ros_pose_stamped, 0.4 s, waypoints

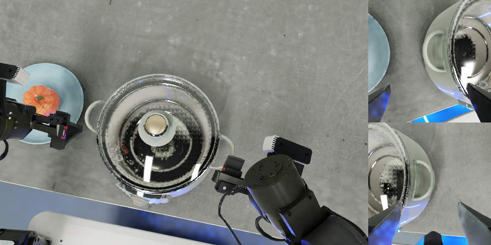R 227 -85 182, 38 31 -87, -8 -93 -37, 63. L 250 257 179, 26 -39 -89, -12 -92 37, 86. Camera 149 3 791, 24 5 -97, 19 -98 0
right_pose: {position: {x: 0.2267, y: -0.0847, z: 0.1824}, orientation: {x: -0.964, y: 0.074, z: -0.185, w: 0.176}}
right_gripper: {position: 0.0634}
left_pose: {position: {x: 0.2504, y: 0.2571, z: 0.1789}, orientation: {x: 0.970, y: -0.036, z: 0.140, w: 0.194}}
left_gripper: {position: 0.0865}

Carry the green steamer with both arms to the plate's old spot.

right_pose: {position: {x: 0.2283, y: -0.0868, z: 0.1765}, orientation: {x: -0.963, y: 0.094, z: -0.180, w: 0.176}}
right_gripper: {position: 0.0640}
left_pose: {position: {x: 0.2526, y: 0.2523, z: 0.1779}, orientation: {x: 0.968, y: -0.023, z: 0.152, w: 0.200}}
left_gripper: {position: 0.0878}
